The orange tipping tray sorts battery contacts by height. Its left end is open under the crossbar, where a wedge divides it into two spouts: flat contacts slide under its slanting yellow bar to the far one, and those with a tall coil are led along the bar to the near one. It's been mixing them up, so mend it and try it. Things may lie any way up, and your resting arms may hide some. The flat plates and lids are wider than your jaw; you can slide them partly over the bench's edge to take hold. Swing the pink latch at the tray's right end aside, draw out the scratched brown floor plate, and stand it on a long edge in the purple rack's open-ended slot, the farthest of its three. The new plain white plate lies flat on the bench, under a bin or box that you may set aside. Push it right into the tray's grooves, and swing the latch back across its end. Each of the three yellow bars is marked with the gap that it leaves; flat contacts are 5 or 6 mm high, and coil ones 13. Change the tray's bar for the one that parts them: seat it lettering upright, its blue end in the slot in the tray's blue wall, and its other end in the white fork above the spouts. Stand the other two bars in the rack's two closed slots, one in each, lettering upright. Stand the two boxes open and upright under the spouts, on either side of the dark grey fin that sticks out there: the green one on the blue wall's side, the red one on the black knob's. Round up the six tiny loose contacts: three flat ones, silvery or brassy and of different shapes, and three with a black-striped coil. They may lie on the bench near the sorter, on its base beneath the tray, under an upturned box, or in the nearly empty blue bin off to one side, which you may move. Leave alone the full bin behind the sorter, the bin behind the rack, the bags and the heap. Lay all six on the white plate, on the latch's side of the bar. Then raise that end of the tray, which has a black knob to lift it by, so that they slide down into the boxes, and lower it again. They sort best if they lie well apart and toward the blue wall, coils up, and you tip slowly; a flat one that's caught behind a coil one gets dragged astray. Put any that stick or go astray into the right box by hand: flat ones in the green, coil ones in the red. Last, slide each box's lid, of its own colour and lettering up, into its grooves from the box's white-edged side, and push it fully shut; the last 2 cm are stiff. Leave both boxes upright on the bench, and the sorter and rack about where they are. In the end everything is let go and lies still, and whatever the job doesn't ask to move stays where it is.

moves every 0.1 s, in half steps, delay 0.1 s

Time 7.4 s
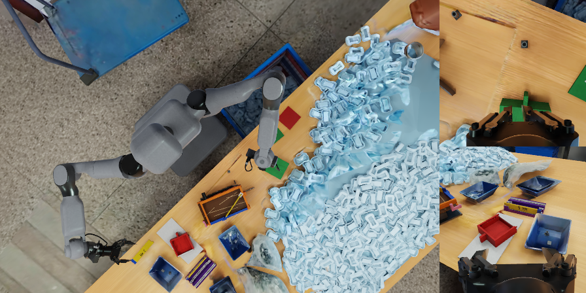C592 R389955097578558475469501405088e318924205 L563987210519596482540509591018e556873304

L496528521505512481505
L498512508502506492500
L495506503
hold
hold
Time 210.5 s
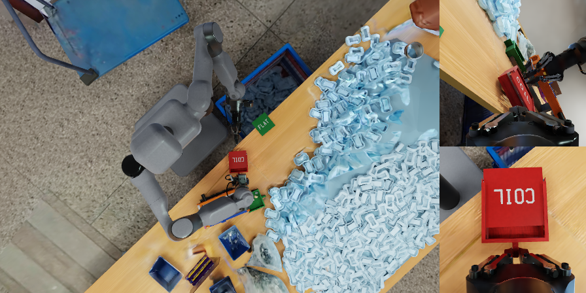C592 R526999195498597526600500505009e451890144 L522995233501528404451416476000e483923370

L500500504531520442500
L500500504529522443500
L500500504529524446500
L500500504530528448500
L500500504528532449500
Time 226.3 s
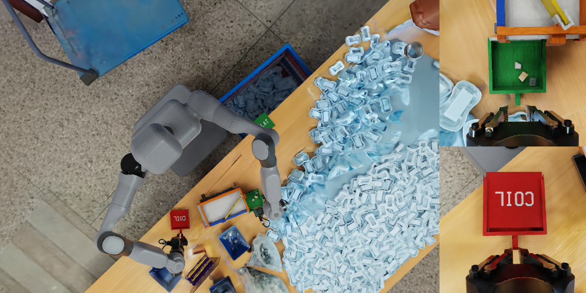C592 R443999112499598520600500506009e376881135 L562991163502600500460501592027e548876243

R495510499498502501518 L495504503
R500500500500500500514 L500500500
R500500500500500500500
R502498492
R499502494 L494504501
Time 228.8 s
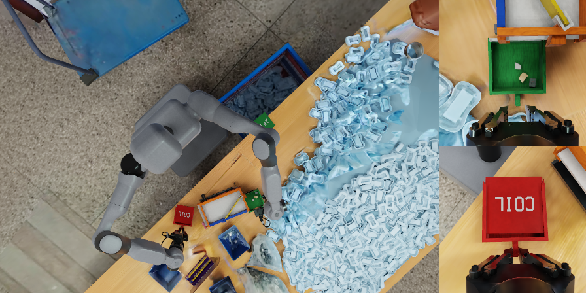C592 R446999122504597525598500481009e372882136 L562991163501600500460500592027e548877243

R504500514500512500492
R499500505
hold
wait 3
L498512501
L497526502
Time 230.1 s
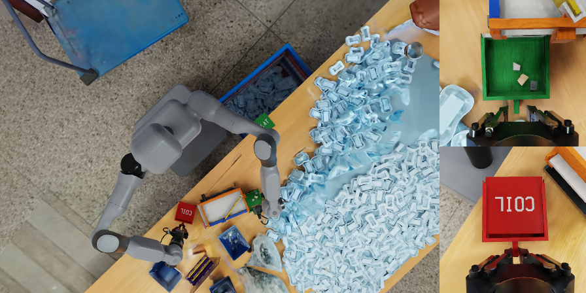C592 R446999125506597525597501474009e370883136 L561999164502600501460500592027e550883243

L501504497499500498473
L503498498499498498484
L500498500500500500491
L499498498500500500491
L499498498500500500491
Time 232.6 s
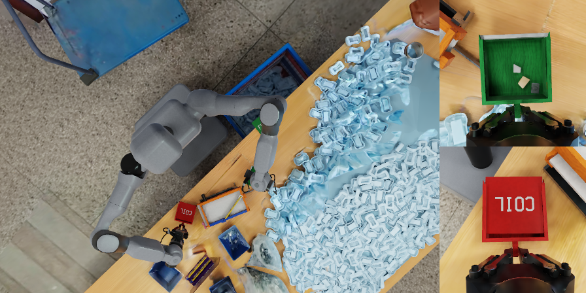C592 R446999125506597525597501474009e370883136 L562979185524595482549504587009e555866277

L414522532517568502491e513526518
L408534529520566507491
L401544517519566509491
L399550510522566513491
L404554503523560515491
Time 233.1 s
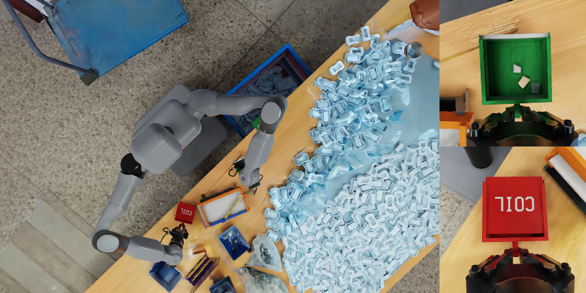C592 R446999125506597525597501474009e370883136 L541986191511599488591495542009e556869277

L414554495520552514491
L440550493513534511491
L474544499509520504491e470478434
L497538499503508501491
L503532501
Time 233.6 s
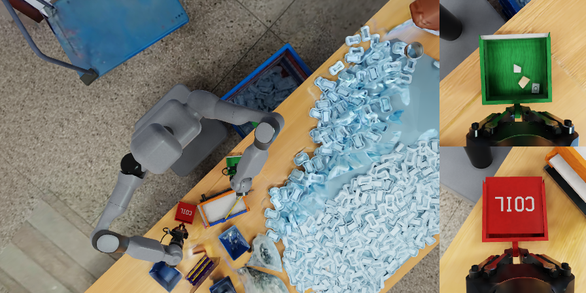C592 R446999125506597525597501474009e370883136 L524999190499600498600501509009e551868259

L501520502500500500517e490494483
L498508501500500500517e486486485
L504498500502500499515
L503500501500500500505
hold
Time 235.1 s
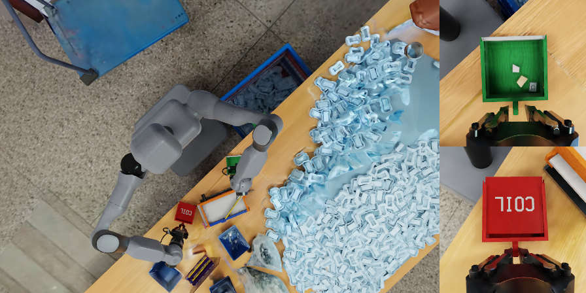C592 R446999125506597525597501474009e370883136 L523997191499600498600501508026e548864258

L438412469486512499500
L412424461482516501500
L390446456483516503500
L384462450483514503500
L378480451484516500500
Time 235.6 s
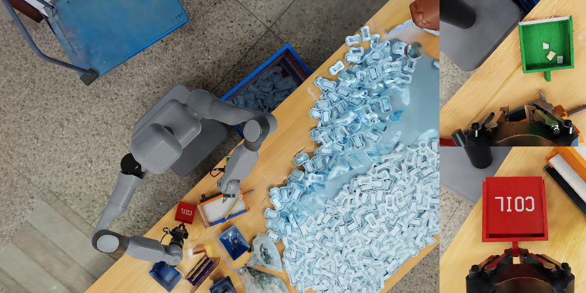C592 R446999125506597525597501474009e370883136 L503979180495599485600504499026e540851257

L378488451484516500500
L375502453484516500500e487530431
L377512452484514500500e499556424
L372534457484514505500
L380546457481516504500
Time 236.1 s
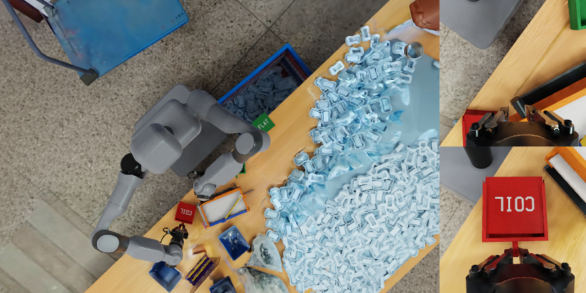C592 R446999125506597525597501474009e370883136 L473979166493595470599503486026e534856241

L410562465484514500500e503606419
L431568473488510500500e519630431
L452564482496504505500
L474552483
L493538481e519582484
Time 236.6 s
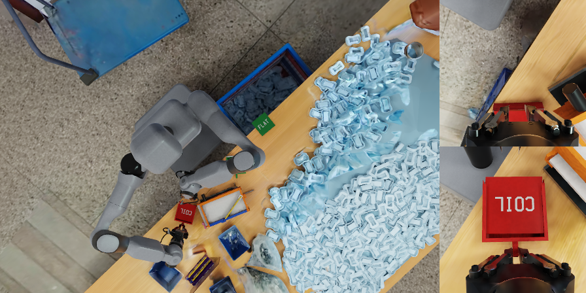C592 R446999125506597525597501474009e370883136 L455992158489591460597501476026e533877224

L496532486e524586493
L493520492
L496510493
L500504496e511532503
Le511530503
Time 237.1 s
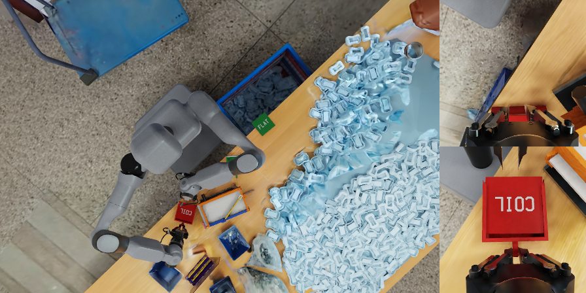C592 R446999125506597525597501474009e370883136 L455998156489591460597501477026e535889222

hold
hold
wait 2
L499500491
L497500488
L495498484e506540499
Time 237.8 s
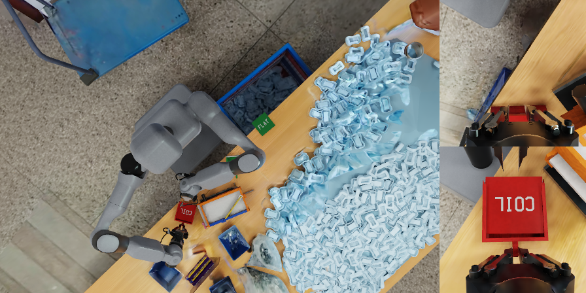C592 R446999125506597525597501474009e370883136 L455998155489591460597501477026e537893223

L494500485e510550501
L491500484
L493498483
L494500485
L495500487e502528499
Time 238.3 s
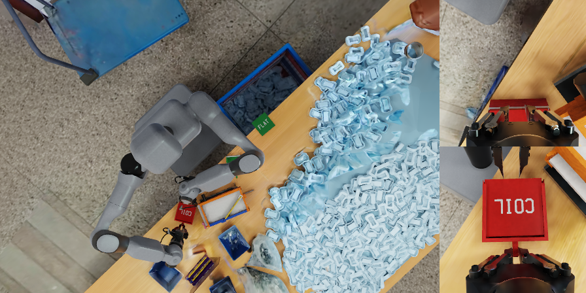C592 R446999125506597525597501474009e370883136 L454998151489591460597501477026e537899222

L495500491e504532502
L493498492
L496496493
L499496494
L499496494
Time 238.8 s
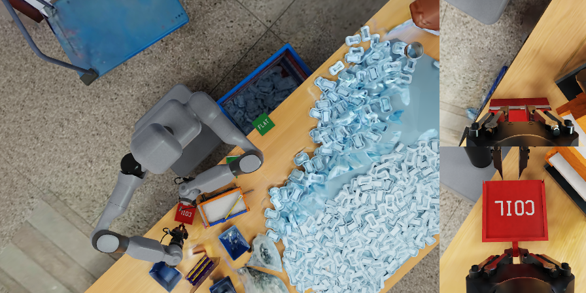C592 R446999124506597525596501474009e370883136 L453999150489591461597501477026e537903222

L499496494
L499496494
L499496494
L499496494
L499496494
L499496494
L499496494
L499496494
L499496494
L497496495
L501496509
L504494523
L509478539
R500500496 L512464551e530494531
R500500496498500501518 L523458563505492509500e549504555
R500500496498500501518 L530462575508482518500
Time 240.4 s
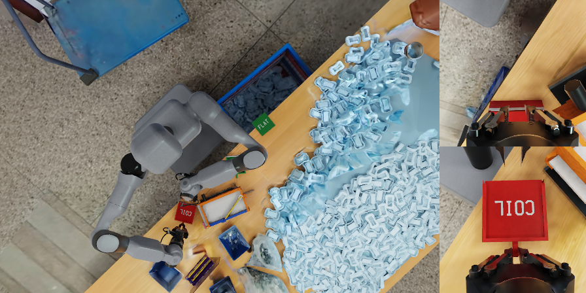C592 R447999125506597525597501474010e370883136 L456993157489591460598502479026e543902229

R500500496498500501515 L553476590513468530500
L565486606516460539500
R498484492 L569494610517462548500e583558704
R498466489 L563496607513468553500e560562732
R508432493499498498500 L561500603507470559500
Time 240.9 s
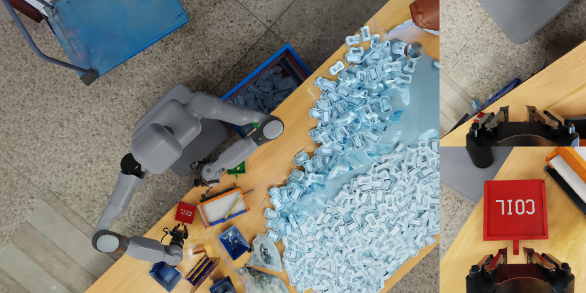C592 R446998124505597525597502474025e370882137 L471988180470588464593535510026e560908265

R517406497499496498500 L559498600503474561500
R544398523500490496500 L561502599496472556500
R561406545499488498500 L561504592490468550500
R580428569500488500500e564428502 L555508593485464546500
R593450580499488498500e583424502 L554508589481460539500
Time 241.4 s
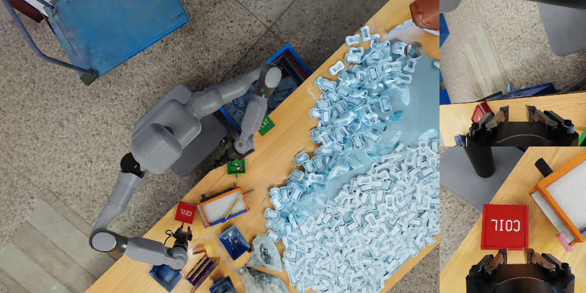C592 R456976130505597525598501480025e372875139 L486986202442562447560576524026e554912324

R591470583498488501500 L557512592480454533500
R593480587498490501500 L558512594481448530500
R599488590500490500500 L562516601487442529500
R599494590500490500500 L564516601492440526500
R600500587500490500500e614474512 L565518603497438523500
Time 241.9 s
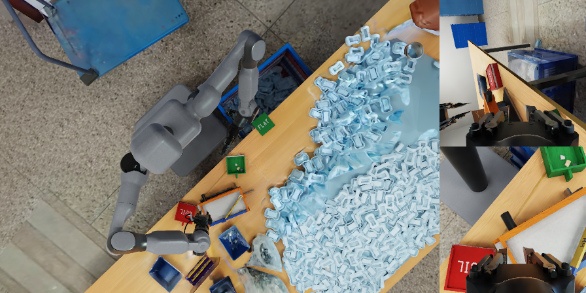C592 R480970152502597525599500489025e396862139 L504986223462534414526593526026e532896352

R602504586500492500500e617482517 L566518605499436522500e471434506
R600512583500492500500 L563518602502436522500e490446492
R601518585500492500500 L558524603503436524500
R597530582500490500500 L557520597498438524500
R596540580502490499500 L556520595496440525500
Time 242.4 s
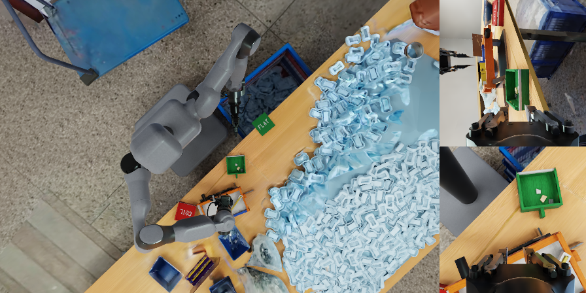C592 R506973175500597525600501497025e425860143 L523988247511527404492596527026e526884354

R580562564502490499500 L556522590487446526500
R564580550502490499500 L553520587476450526500
R539568531500492500500e554568496 L550524582468458521500
R524546516e528560488 L544524574465464519500
R514520508 L539524565465470516500
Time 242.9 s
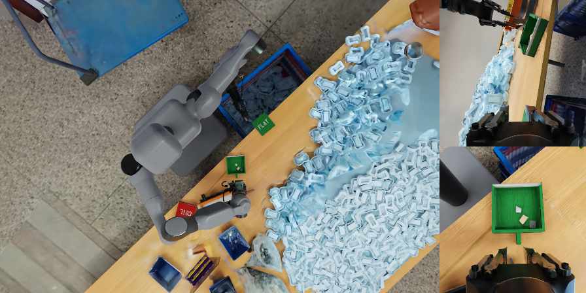C592 R522989189498597525600501506025e447872147 L539992270549515414465594496026e530896353

R505506501 L552514569456464516500e372568594
R504498500 L547514560456466516500e355570597
Re495522487 L534520545461470516500e359574583
Re493522488 L516518519476482510500e413556545
L506506503491494501500
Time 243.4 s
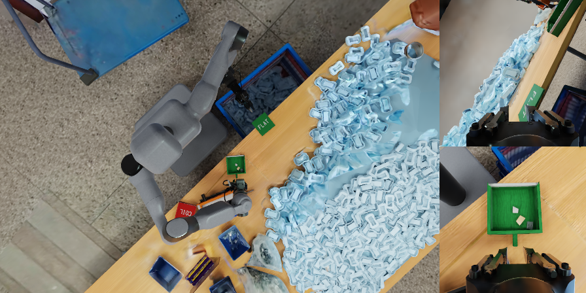C592 R522990189498597525600501506025e447876145 L547994281564501423460586468026e513905364

hold
hold
hold
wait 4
R499512503
R500524507500498500500
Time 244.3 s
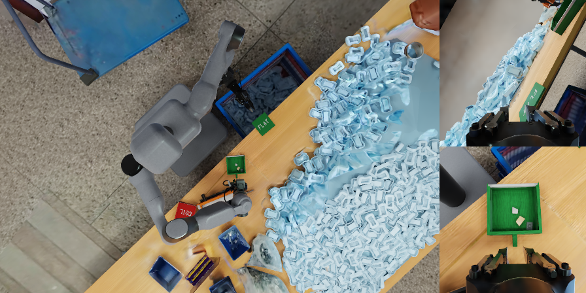C592 R523990189498597525600500505025e447878145 L547994281564500423460586467026e511908366

R498540513
R497550515e508546490
R495544512e505548488
R496532514
R501514506502500499474
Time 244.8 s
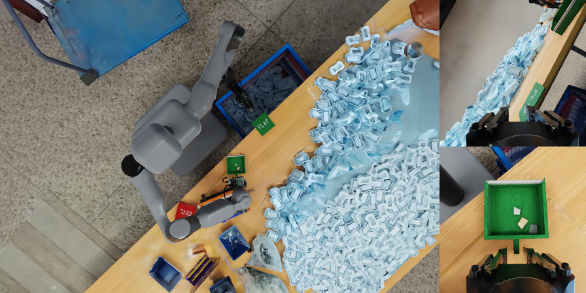C592 R522999192498597525600501506025e449885143 L547994281564500423460586467026e511908366

R501504502502500499474
R502500499500500500484
R500500500500500500492
R499500503500500500492
R499500503500498500492
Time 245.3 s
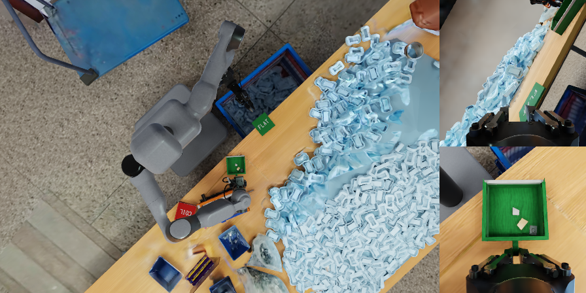C592 R522999192498597525600500506009e449886143 L547994281564500423460586467026e510908366

hold
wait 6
L502506496506500494500
L507512491511500487500
L511526484523500472500e428530524
L517538481534500459500e404546526
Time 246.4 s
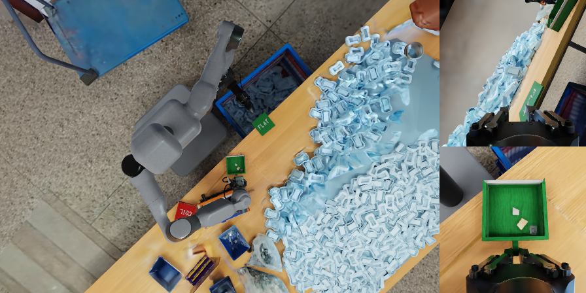C592 R522999192498597525600500507009e449886143 L548996279563500423466590473026e508910366

L530536484534496455500
L532534479535498456500
L531524470523500472500e445548502
L533514465511500487500e444544503
L536502474503496494500
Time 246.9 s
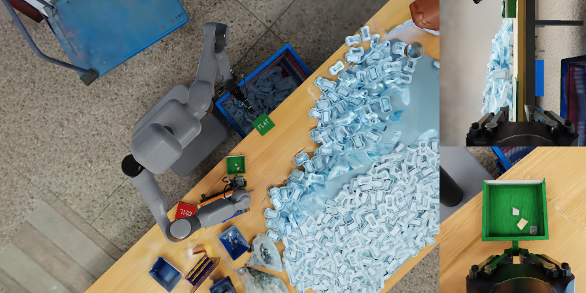C592 R522999192498597525600500507009e449886143 L553999272563500423496600497026e492921369

L531498475
L517500485500500500474e486514499
L506498494499502498474e484510500
L502500503502500499484
L504502502
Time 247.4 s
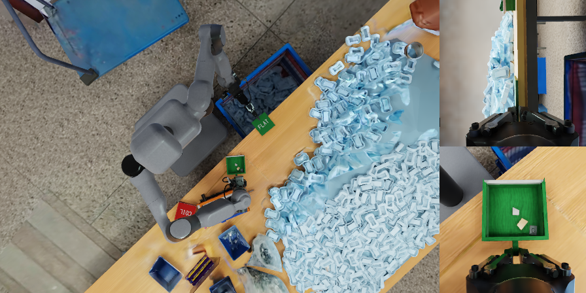C592 R522999192498597525600500507009e449886143 L558999268564499423498600498004e488926369

hold
hold
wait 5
L500486500
L500472500
L478460487499510498496e492468507
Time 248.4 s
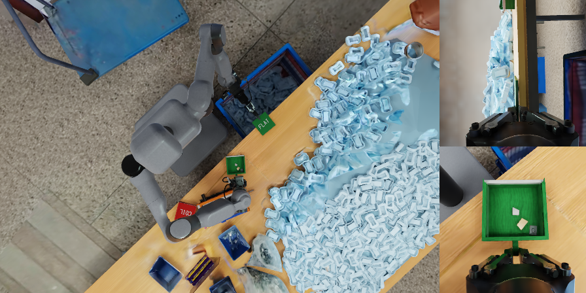C592 R522999192498597525600500507009e449886143 L558999269564500423499600499004e488924369

L457456474499518498497e498462508
L428466461500530500497
L405478445500544500496
L396484438500548500496
L395484436498548501497e538488494
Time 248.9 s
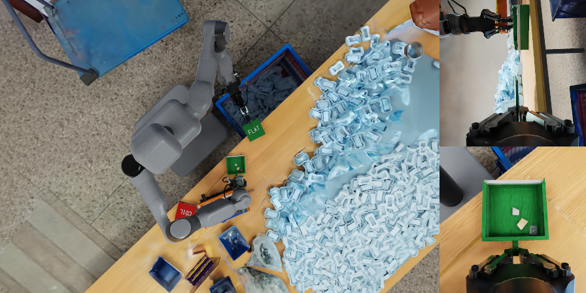C592 R522999192498597525600500507009e449886143 L539994257538500407500600500004e495916370

L402484440499544503497e531494493
L416484445499538503497
L440496449498528501497
L465514456500516500496
L488520468500508500496
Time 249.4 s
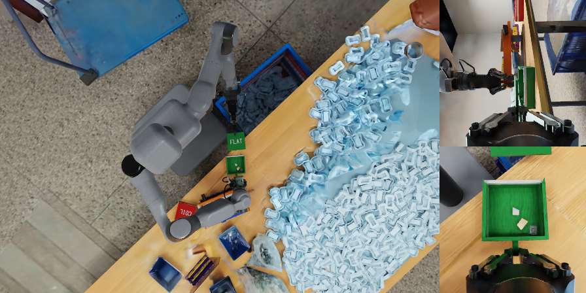C592 R522999192498597525600500507009e449886143 L520993243509500400498600500004e502916368

L498518478e469542502
L502514487e457536507
L506506494
L505504497
L502504499
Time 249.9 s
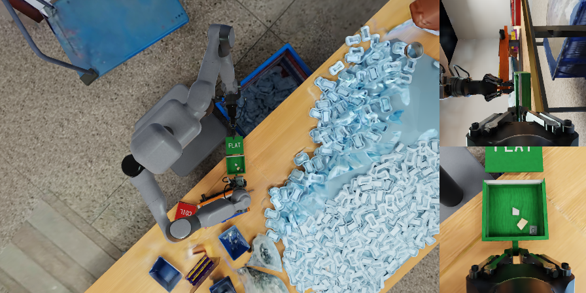C592 R522999192498597525600500507009e449886143 L519996239508499400498600499004e498922368

hold
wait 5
L499500494
L497502488
L497498483e470522501
L499496482e463524503
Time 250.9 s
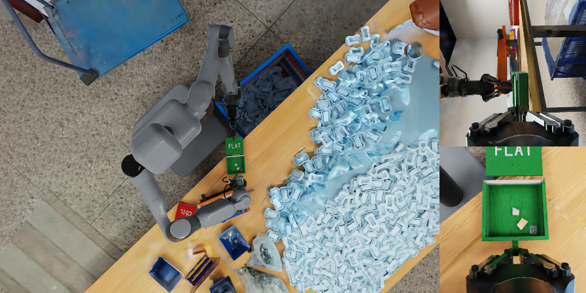C592 R522999192498597525600500507009e449886143 L519997238507501400498600500004e497924368

L505496488
L505498492
L500502496
L499506498e470518501
L500504493e463522501
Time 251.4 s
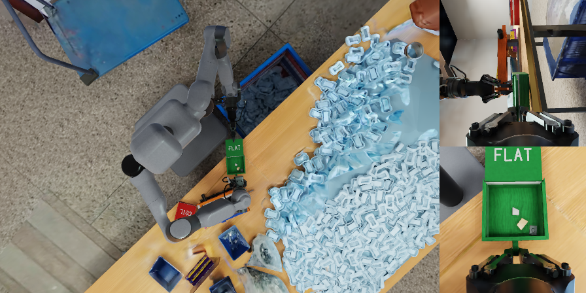C592 R522999192498597525600500507009e449886143 L519997236507500400498600499004e493928368

L505502488
L504500484
L502500483
L501500474e474528495
L503500466e467538491
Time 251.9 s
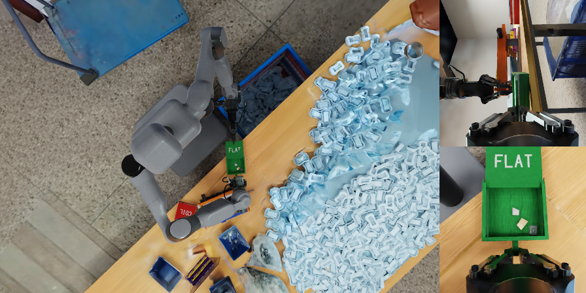C592 R522999192498597525600500507009e449886143 L519997232507499400498600499004e489932367

L505500458
L505500453
L501500455
L503500461e469542483
L501500478500498500514e468530489
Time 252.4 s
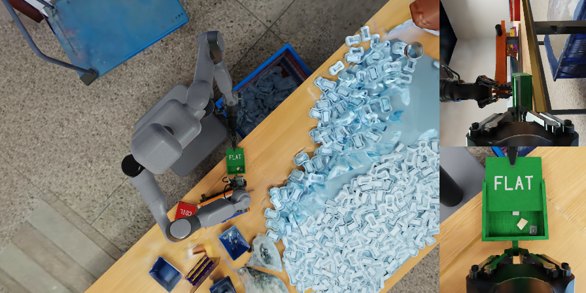C592 R522999192498597525600500507009e449886143 L520997222507499400498600499004e485941364

L503500494500498500509
L500500500500500500507
hold
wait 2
L500498512
L501496525
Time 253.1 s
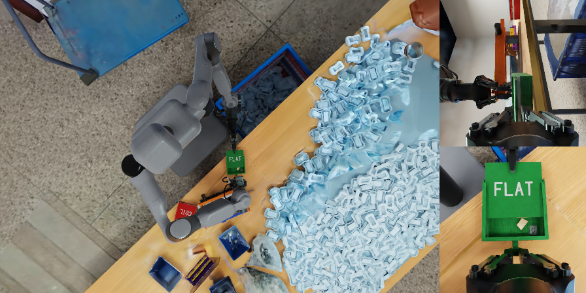C592 R522999192498597525600500507009e449886143 L520997221508499400498600499013e481944363

L501500534e477482509
L501502537e473484509
L504502523500498500487
L502504508502498499487
L501500502500500500494
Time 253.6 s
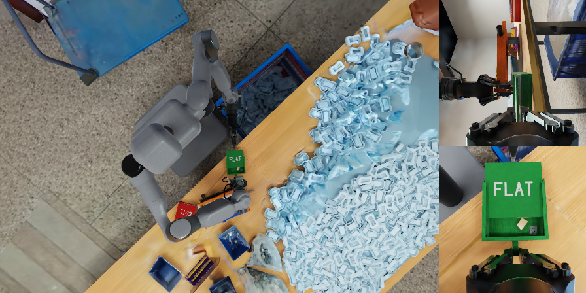C592 R522999192498597525600500507009e449886143 L520997227508499400498600499003e478941365

hold
hold
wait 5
L500500488
L501500478
L502498471
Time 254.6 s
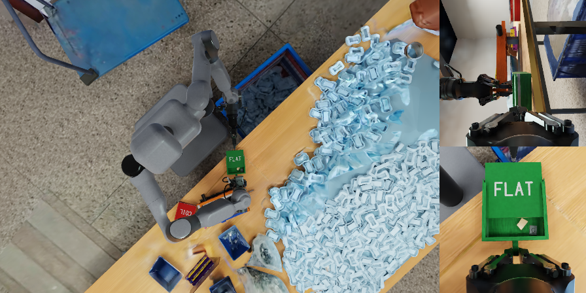C592 R522999192498597525600500507009e449886143 L521997226508500400498600499000e478942364

L501496469e483528487
L502496471e477530485
L503494473
L502494476
L498494478
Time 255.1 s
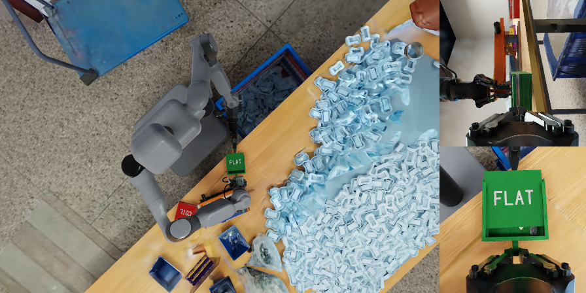C592 R522999192498597525600500507009e449886143 L521998220508500400498600500000e476947362

L500492484e481518491
L500492488e476516491
L500490493
L501490495
L501490495
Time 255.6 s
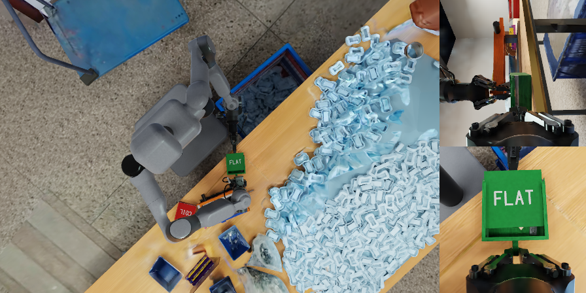C592 R522999192498597525600500507009e449886143 L521998218508500400497600500000e473950360

L501490495
L501490495
L500492496
L501492497
L499494498
L499494498
L499494498
L499496498
L499496498
L499496498
L499496498
L499496498
L499496498
L499496498
L499496510
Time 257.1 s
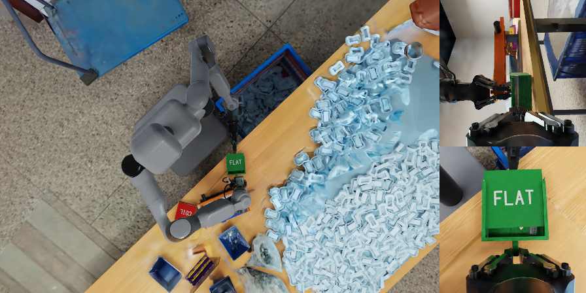C592 R522999192498597525600500506009e449886143 L521998217508500400498600500000e473950360

L497498523
L498504532501500506500
R501502495 L496510533504500514500
R501500495 L497512523502500538500
R501500495 L496512514500498558500
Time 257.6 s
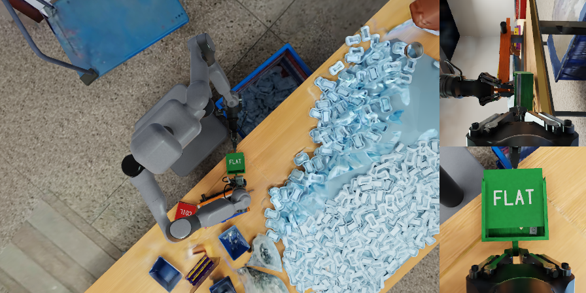C592 R522999193498597526600500507009e449886143 L521996222508499400489599498000e474946362

R501500495 L496512509500500567500
R501500495 L492512510500500572500e556460520
R502500496 L491510508501502573500e574452519
R502500496 L485516506502504575500
R502500496 L487512505501502573500
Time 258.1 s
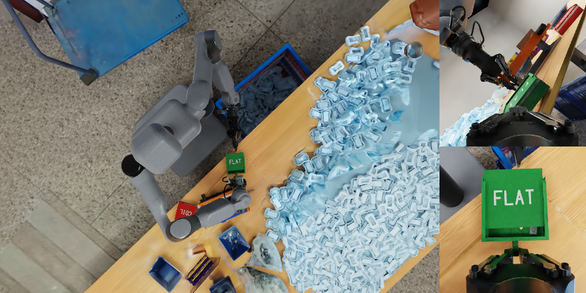C592 R522999193498597526600500507009e449886143 L521996223510501401431572494000e483940365

R502500496 L487512505500502572500
R502500496 L485510506499502570500e546470503
L486510508499502570500e531478501
L491508508500502551500
L491508505500502532500
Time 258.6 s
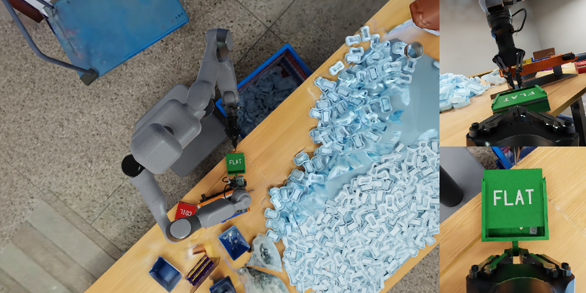C592 R522999192498597526600500507009e449886143 L520995223509505401402517492000e496932366

L491510505502502515500e488502503
L491508505e473508505
L501506506
L499508505
L496508505
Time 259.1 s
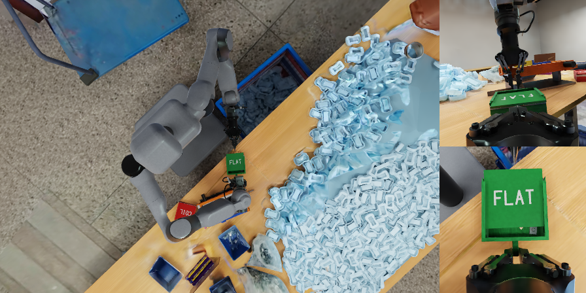C592 R522999192498597525600500507009e449886143 L519995223508505400401507493000e496932366

L496510505
L496510505
L497510506
L497510506
L496510505
L496510505
L497510506
L497510506
L497508502505502501500
L499504498508502502500
L497500495509502499500e465504507
L497500495509500499500e448512507
hold
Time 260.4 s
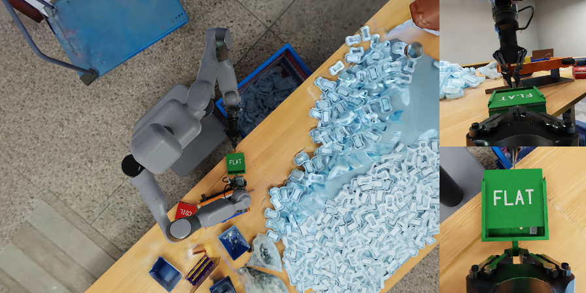C592 R522999192498597525600500507009e449886143 L519995222507510401400507494000e495931366

L499502503
L497510506
L497510506
L497510506
L497510506
L497510506
L497510506
L499508505
